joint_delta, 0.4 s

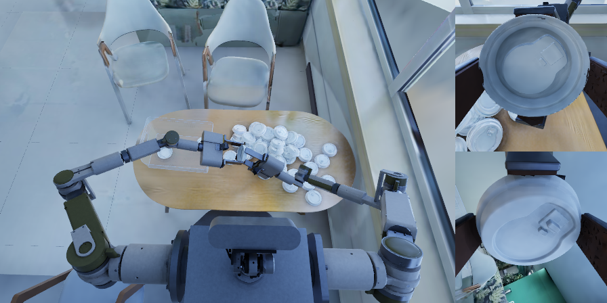R joints -47 63 -69 35 -61 -66, 449 -8 260, 29 86 43, -4 -43 90, 79. L joints 20 51 -97 -141 31 76, 450 7 268, 1 -94 -35, -100 -1 0, 79. Camera -18 35 1268, 43 2 -90, 3 -100 -1

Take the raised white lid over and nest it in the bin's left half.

R500499501499498501505 L498494497495504503460
